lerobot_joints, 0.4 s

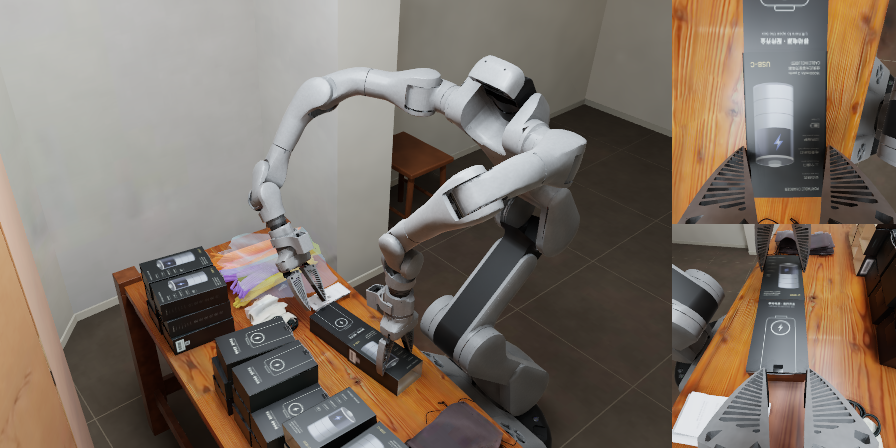R joints 44 -57 -150 -77 44 31 43, 407 -222 85, -10 59 -80, 98 18 1, 51. L joints -53 13 140 -111 -105 41 12, 344 70 60, 0 0 -100, -98 -18 0, 102. Base. Head 0 49. Camera 1181 1016 1353, -47 -68 -56, -82 57 0
{"right_j1.pos": 44.2, "right_j2.pos": -56.9, "right_j3.pos": -150.1, "right_j4.pos": -77.3, "right_j5.pos": 43.8, "right_j6.pos": 30.9, "right_j7.pos": 42.6, "right_grip.pos": 43, "left_j1.pos": -53.1, "left_j2.pos": 12.9, "left_j3.pos": 139.7, "left_j4.pos": -110.5, "left_j5.pos": -104.8, "left_j6.pos": 40.8, "left_j7.pos": 12.3, "left_grip.pos": 85, "forward.pos": 0.0, "left.pos": 0.0, "turn_left.pos": 0.0, "pan.pos": 0.0, "tilt.pos": 49.3}

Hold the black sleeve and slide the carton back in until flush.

{"right_j1.pos": 34.8, "right_j2.pos": -55.1, "right_j3.pos": -146.2, "right_j4.pos": -65.9, "right_j5.pos": 47.6, "right_j6.pos": 39.6, "right_j7.pos": 45.9, "right_grip.pos": 25, "left_j1.pos": -53.1, "left_j2.pos": 12.9, "left_j3.pos": 139.7, "left_j4.pos": -110.5, "left_j5.pos": -104.8, "left_j6.pos": 40.8, "left_j7.pos": 12.3, "left_grip.pos": 83, "forward.pos": -0.2, "left.pos": -0.1, "turn_left.pos": 0.0, "pan.pos": 0.0, "tilt.pos": 49.2}
